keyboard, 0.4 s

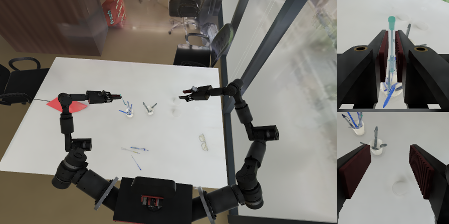R 119 1005 692, -64 67 38, 52 1 86, 47. L -341 1096 729, 78 51 37, 48 -10 -87, 8. Camera 1367, 2 88 48, 100 -2 0

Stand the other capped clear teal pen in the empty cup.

R> z2 L> a4 f22 w3 i1 x6
